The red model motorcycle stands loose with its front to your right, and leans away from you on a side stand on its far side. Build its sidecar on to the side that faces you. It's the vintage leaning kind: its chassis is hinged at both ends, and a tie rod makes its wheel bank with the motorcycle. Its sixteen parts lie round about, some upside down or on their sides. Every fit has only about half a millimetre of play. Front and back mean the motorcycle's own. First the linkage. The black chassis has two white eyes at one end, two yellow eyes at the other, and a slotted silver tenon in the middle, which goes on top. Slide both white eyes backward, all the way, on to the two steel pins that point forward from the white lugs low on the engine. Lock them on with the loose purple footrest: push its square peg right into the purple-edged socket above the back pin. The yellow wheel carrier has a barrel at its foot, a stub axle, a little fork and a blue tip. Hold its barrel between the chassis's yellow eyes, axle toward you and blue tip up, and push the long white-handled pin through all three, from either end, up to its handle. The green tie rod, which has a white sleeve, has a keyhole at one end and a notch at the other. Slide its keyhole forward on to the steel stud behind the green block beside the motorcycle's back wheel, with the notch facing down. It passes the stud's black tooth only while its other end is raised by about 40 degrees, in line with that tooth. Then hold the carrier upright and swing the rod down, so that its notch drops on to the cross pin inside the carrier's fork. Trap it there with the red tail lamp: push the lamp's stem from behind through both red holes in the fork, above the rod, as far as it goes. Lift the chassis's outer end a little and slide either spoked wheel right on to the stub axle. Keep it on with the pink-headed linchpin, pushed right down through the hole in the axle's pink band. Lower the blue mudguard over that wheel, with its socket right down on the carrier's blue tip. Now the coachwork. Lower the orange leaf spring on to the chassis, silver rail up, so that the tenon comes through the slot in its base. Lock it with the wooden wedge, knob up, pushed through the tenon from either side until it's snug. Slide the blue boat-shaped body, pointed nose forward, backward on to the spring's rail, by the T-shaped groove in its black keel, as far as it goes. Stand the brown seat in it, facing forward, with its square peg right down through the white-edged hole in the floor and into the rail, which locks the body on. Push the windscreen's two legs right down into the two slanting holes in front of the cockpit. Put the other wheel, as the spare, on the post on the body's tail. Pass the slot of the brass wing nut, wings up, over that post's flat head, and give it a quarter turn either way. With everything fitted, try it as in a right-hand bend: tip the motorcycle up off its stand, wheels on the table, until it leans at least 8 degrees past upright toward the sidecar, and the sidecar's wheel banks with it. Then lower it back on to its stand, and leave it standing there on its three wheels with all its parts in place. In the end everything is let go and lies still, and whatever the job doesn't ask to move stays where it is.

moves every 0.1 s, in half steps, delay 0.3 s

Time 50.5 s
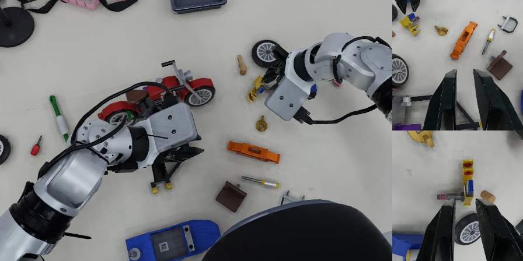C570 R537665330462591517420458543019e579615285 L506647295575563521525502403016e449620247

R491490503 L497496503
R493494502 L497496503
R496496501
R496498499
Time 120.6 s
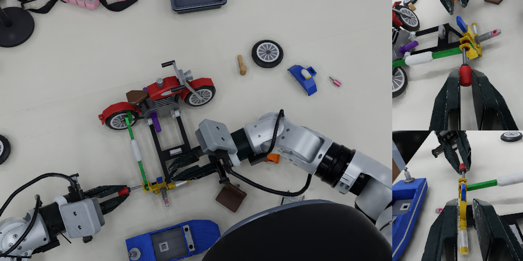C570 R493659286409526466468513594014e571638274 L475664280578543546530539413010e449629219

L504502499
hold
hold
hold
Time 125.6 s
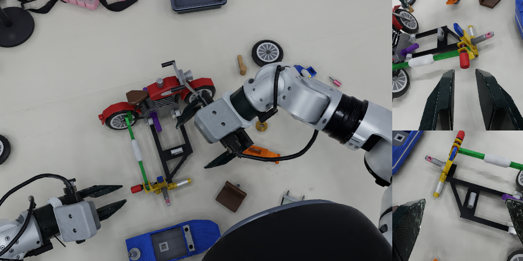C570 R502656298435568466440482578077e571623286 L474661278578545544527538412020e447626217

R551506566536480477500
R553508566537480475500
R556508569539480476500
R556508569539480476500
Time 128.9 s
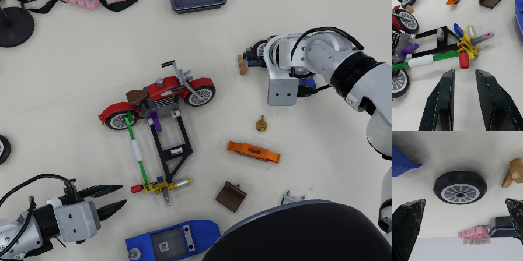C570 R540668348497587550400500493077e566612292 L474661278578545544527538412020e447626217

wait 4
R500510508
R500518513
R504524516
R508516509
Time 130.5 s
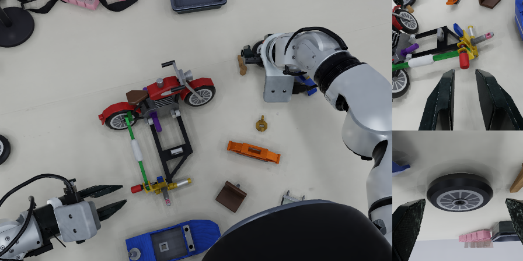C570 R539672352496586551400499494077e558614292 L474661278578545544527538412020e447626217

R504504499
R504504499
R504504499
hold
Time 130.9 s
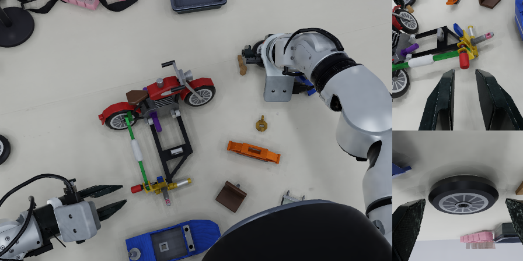C570 R540673353497586551400500495077e557615292 L474661278578545544527538412020e447626217

hold
R501502498498500499474
R501500498500500500474
R500500500500500500485
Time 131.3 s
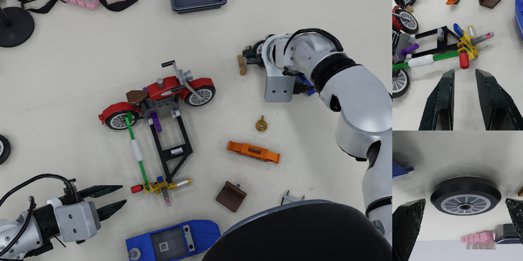C570 R540674353498586551400501495077e557615292 L474661278578545544527538412020e447626217

R500500500500500500489
R498500499499502502489
R500500500500500500489
hold
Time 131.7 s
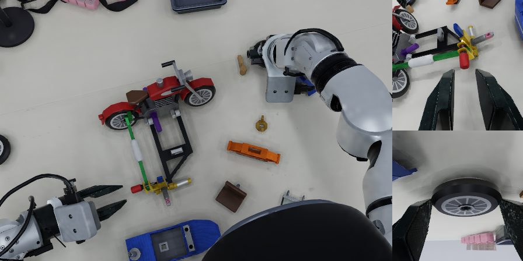C570 R540674353498586551400501495063e557615292 L474661278578545544527538412020e447626217

hold
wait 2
R498480499 L500500500500500500540
R500460500 L500500500500500500540
R495460496495506517490 L500500500500500500540
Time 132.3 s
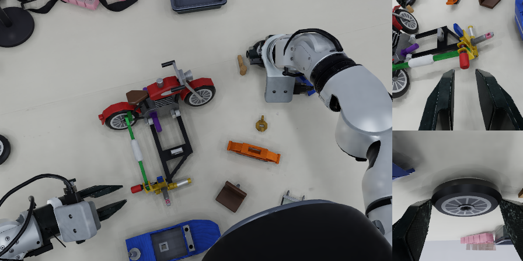C570 R540674353498586551400501495063e557614292 L474661278578545544527538412020e447626217

R486474492490508534490 L500500500500500500522
R483482487485512543490 L500500500500500500510
R483484480484512545490
R478478475486514546490
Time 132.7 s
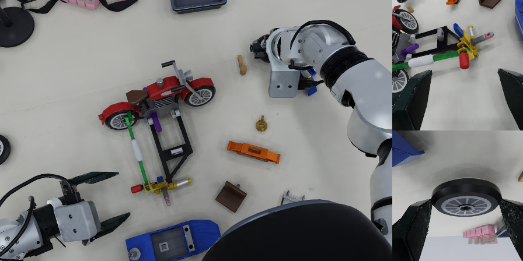C570 R541669353497586550400498497063e561612292 L474661278578545544527538412069e447626217

R472476469486512546490
R464466466488512547490
R463462464488512548490
R464458460488514548490 L506474502497496491500
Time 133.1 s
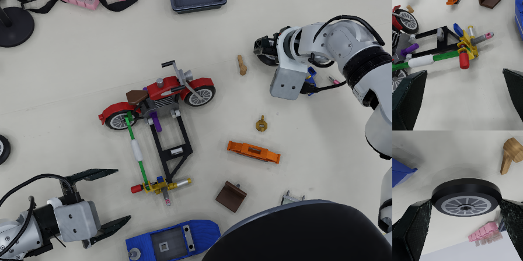C570 R540667349480588543403475506063e567612291 L474661278578545544527538412075e447626217

R461454457488514548490 L511448503495494482500
R452448452489512549490 L515440505491490468500
R454448451489512549490 L517448505489490461500
R455446449489514549490 L517454505486488456500
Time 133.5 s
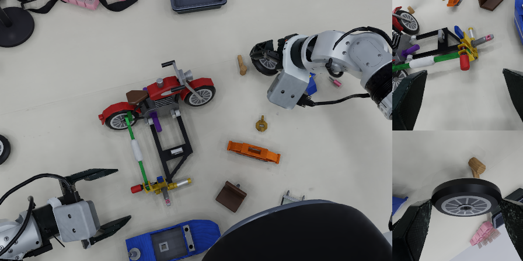C570 R536663342462584538413453517063e576614287 L475659278578544544529537412075e447625217

R455444447489514549490 L515456507486488456500
R454440444489512549490 L517454505486488456500
R454440444489512549490 L519454508486488456500
R454440444489512549490 L521454506486488456500
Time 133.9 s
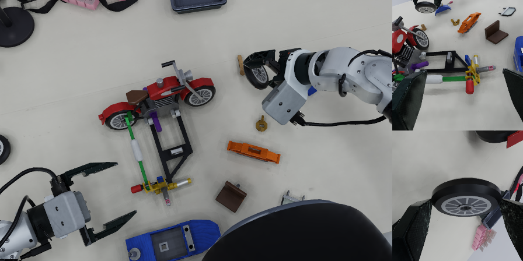C570 R530658332445575535429435528063e585615281 L478650279584529547541523412075e446623215

R458440446489514549490 L522454509486488456500
R457440448490514547490 L523454507485488458500
R460442446490514547490 L524456509485488458500
R462446447491514545490 L525458507486488456500
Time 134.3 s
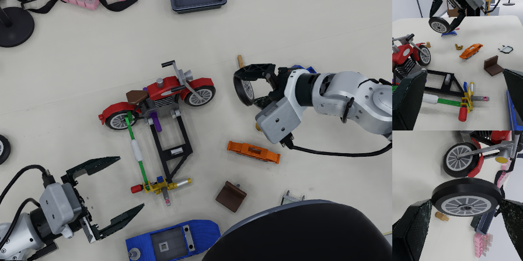C570 R523651321429562535451422539063e590615275 L481642280585511551551503414075e447622213

R466448448489514545490e509530471 L524458509488488457500
R464448452489514545490e502538471 L524460509488488457500
R466448454491514545490 L526462510488490457500
R468452459491516543490 L527466508486490456500
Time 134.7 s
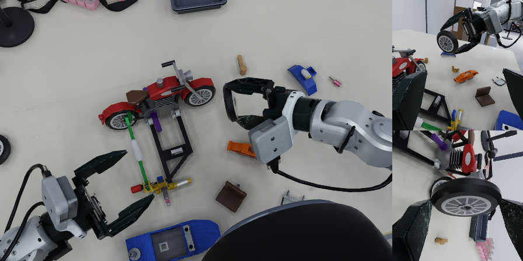C570 R516644311419545537476416549063e593618271 L485635281581494558556482419075e447622211

R471460458489514543490 L527470506484490456500
R474466461487514542490 L527474506484490456500
R478472462487512542490 L529476509486490456500
R480474469487514542490 L527482508486490456500
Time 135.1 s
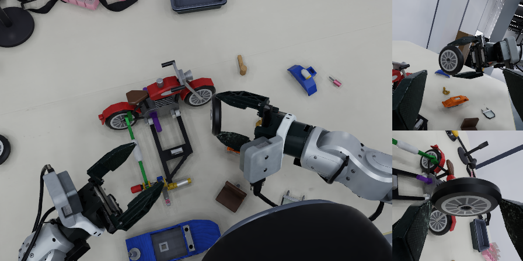C570 R510637304413526542502417556063e592625266 L489628283573479565555462426075e449624210

R481476473488514540490 L527486506485490458500
R479478481488512538490 L527492506485492458500
R479482485491512537490 L527494506485492458500
R486490490495506524490 L523498507487492461500
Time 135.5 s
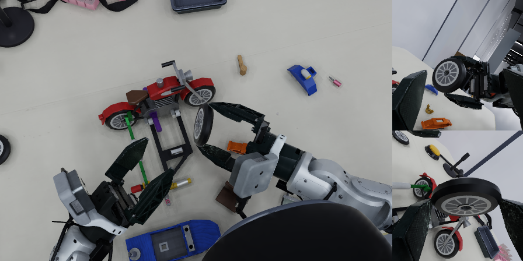C570 R505632298412507548528427562063e588634262 L492624285560466572548442434075e452630209

R495496490497502511490 L524500505488492463500
R502496494 L523514507492494472500
R502494494 L527522508497498482500
R502494494 L524528509498500493500
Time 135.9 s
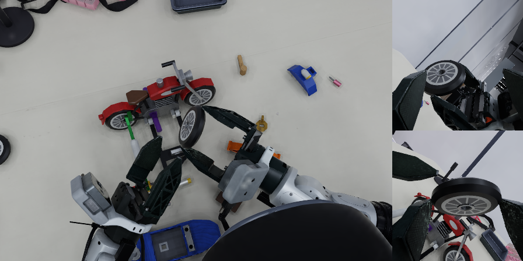C570 R502630297415495553544436564063e583640259 L496623287546460579536427442075e458636208

R502494494e498508485 L522524504
R501496496e498508487 L518520501
R502494499 L516516501
R501494498 L515514500
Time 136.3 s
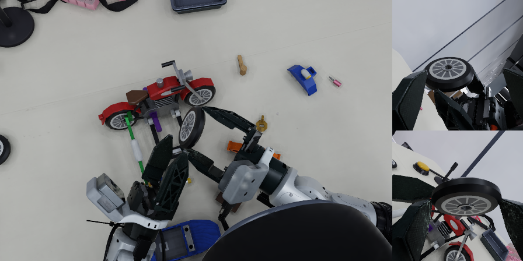C570 R502630296415495553544437564063e583640259 L498627289539458582529421446075e463641209

L515512500
L515512500
L515508498
L513504498
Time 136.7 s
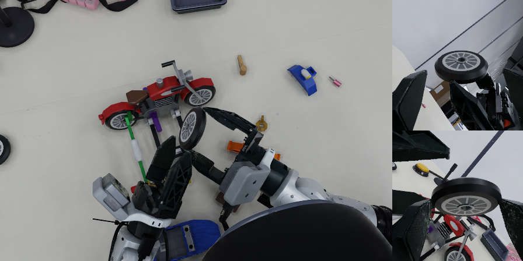C570 R502629296415494553545437564063e583641257 L499630290539458582529421446075e465643210

L514498496
L512496495
L512494495
L512494495
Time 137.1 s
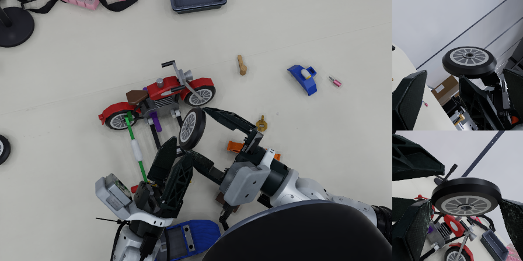C570 R502629296415494553545437564063e583641257 L499632291539459583529421447075e465643210

L509496497
L507496498
L505496497
hold
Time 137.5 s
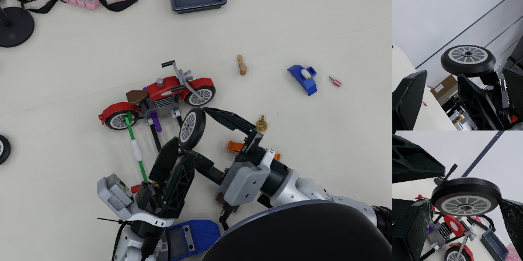C570 R502629296415494553545437564063e583641257 L500632291539458582529421446075e466643211

hold
hold
hold
L503494511
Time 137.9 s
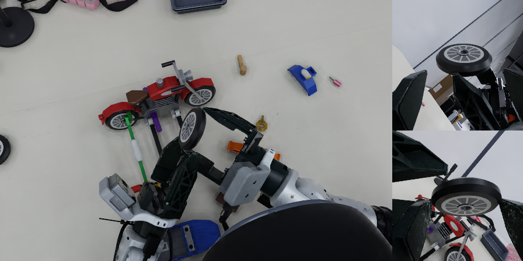C570 R502629296415494553545437564063e583641257 L501632290540457581528422445075e466644211

L508488521
L510486524
L509492517
L508494515
L509494513
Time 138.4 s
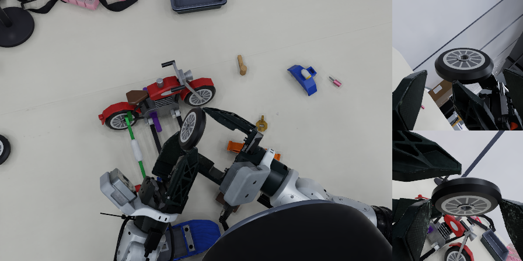C570 R502629296415494553545437564063e583641257 L501630292539457581528422445075e466644213

L508494515
L509496513
L505498510
L503504505
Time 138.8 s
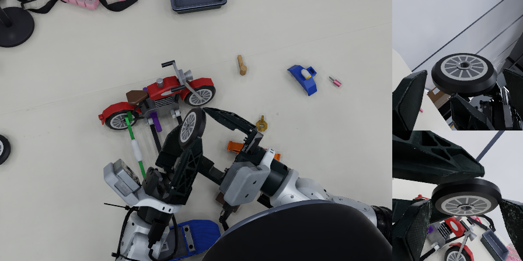C570 R502629296415494553545437564063e583641257 L502628295539457581528421445075e466645215

L501504502
hold
hold
hold
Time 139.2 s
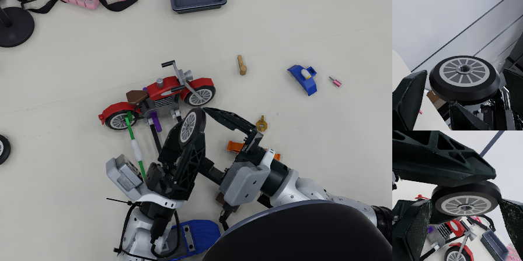C570 R502629296415494553545437564063e583641257 L503628296539457581528421445075e467646217

L503502503
hold
hold
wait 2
L500500500500498500476
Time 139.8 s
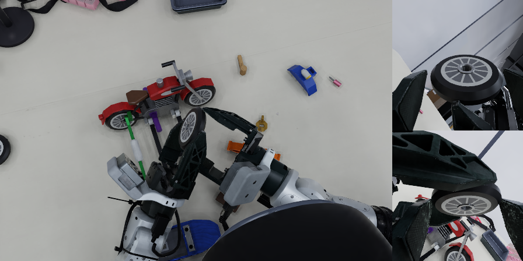C570 R502629296415494553545437564063e583641257 L504628297540457581528421445075e467646217

L500500500500498500476
L500500500500498500486
L498500499500498500488
L498500499500500500488
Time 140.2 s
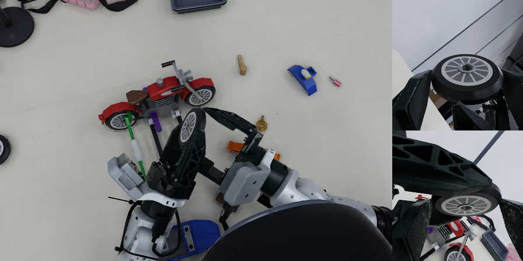C570 R502629296415494553545437564063e583641257 L504628297540457581528421445064e467646217

L500500500500500500488
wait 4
R500500500500500500514
R500500500500500500511
R500500500500500500507
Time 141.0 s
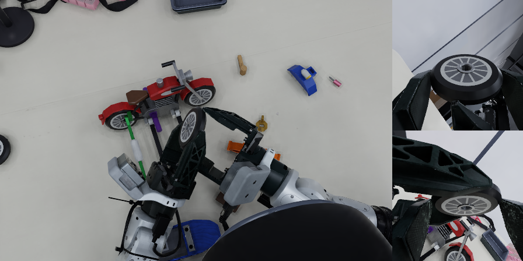C570 R502629296415494553545437564063e583641257 L504628297539457581529422445063e467646217

hold
hold
hold
hold
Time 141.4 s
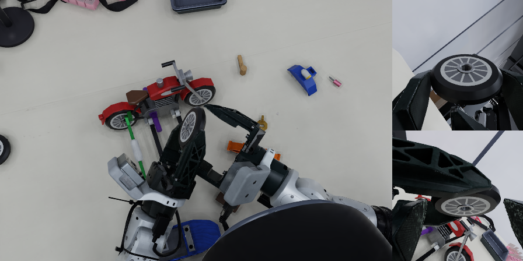C570 R502629296415494553545437564073e583641257 L504628297539458582529421445063e467646217

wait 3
R512502493
R520504487
R525500485
R520494487
R516494488
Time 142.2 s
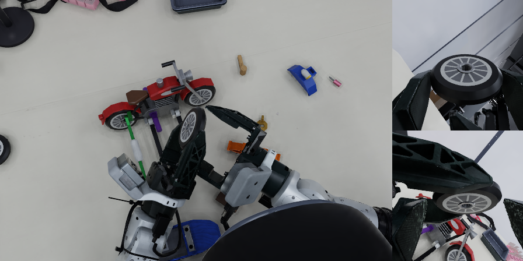C570 R503630295415495553544438564073e584640256 L504628297539457581529422445063e467646217

R514496489
R514498489
R515498492
R513498491
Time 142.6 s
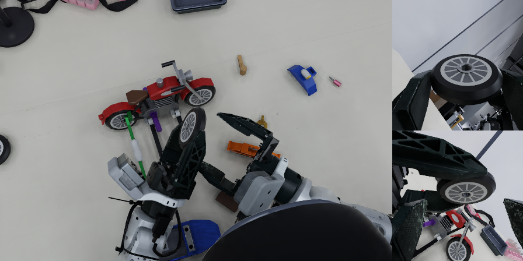C570 R506630293415494553544438564073e588638253 L504628297539457581529422445063e467646217

R508496494
R505496497
hold
hold
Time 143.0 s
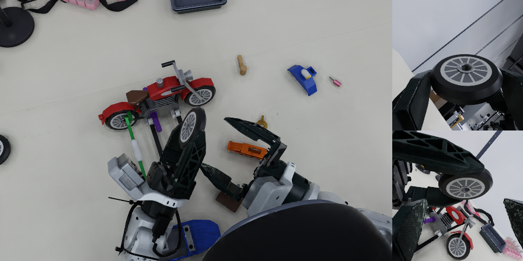C570 R509631292415494553545438564073e590636251 L504628297539457581529422445063e467646217

hold
hold
R500500500500500500460 L500494500498500506490
R500502500500500500460 L500488500497500511490
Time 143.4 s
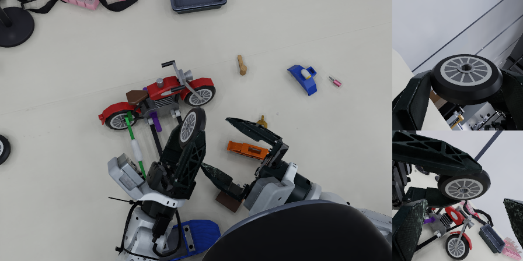C570 R509630291415493553545437564073e591635251 L504628297539457581529422445063e467646217

R498504501492490493463 L498480499494500525490
R497506503482480484483 L498472499494500534490
R495516509475474480494 L496474499492502539490
R496526513471474479500 L494476498492502541490
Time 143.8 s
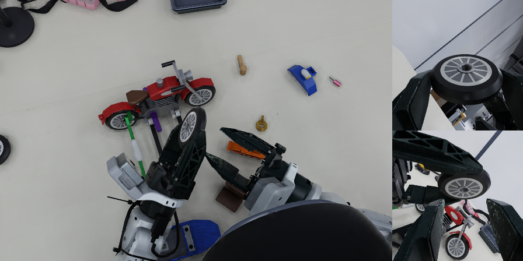C570 R509630291415494552544437564035e591635251 L504628297541461582532422447063e465645217

R496544520471474479500 L489486497491500543490
R497556524471474477500 L487492496491500543490
R494564525471474479500 L484502497491500543490
R494568527471474479500 L482508499491500543490
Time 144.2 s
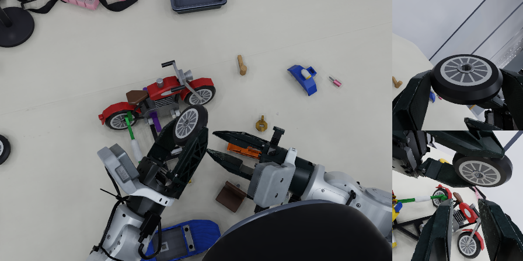C570 R508633292408510538526442577024e593631257 L503625296550477583550429450063e457639218

R492576527469474478500 L480514498491500543490
R492580527470474476500 L480518498491500543490
R491580524470474476500 L477524499491498543490
R489578522470474476500 L477526499491498543490
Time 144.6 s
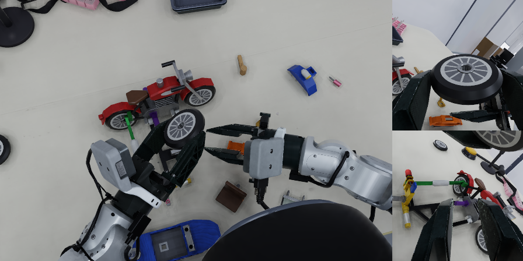C570 R507643296406527520505453588024e590630264 L501626295555497583567442453063e450630219

R489572517470474476500 L477530501491498543490
R489564516471474477500 L477532501493500546490
R486552511475476480500 L475536501493500546490
R484544506477480480500 L475542499490498547490
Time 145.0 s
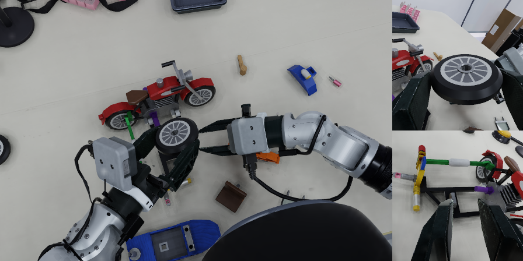C570 R504656300409541498484469594024e583632272 L498631294554516582580459456063e446622219

R491528503485488487500 L481528501495498532490
R496512505492496493500 L484524504496498528490
R500502506 L482524505496498528490
R496494507 L484524506495498530490
